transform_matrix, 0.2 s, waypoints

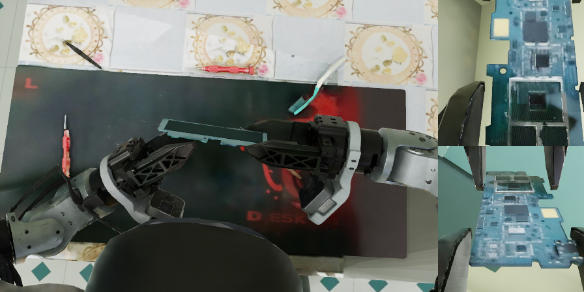R 211 -25 278, 1 100 -1, -57 2 82, 46. L 206 47 271, 50 -79 37, 57 -2 -82, 45. Camera 120 6 750, 16 2 -99, 11 -99 0
right matrix: -0.825 -0.566 0.014 0.211 0.005 0.018 1.000 -0.025 -0.566 0.824 -0.012 0.278; gripper: 0.046
left matrix: -0.651 0.573 0.497 0.206 -0.618 -0.019 -0.786 0.047 -0.441 -0.819 0.367 0.271; gripper: 0.045

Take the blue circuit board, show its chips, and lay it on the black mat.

right gripper: 0.041
left gripper: 0.040
